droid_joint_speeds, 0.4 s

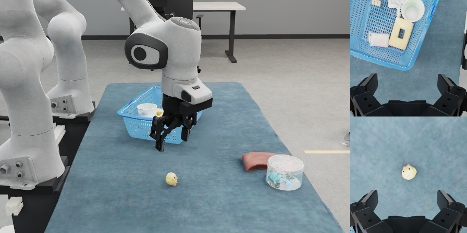R joints -3 -5 -5 -154 7 142 -13, 384 -295 128, -9 10 -99, -73 -68 0, 85. L joints 0 -40 0 -154 -1 112 45, 322 246 303, -5 -1 -100, -100 1 5, 85. Camera 373 -1246 589, 2 93 -37, 100 -2 0

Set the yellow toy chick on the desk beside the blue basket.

[0.00, 0.01, 0.00, 0.00, 0.00, 0.01, 0.00, 0.00, 0.00, 0.00, 0.00, 0.00, 0.00, 0.00, 0.00, 0.00]
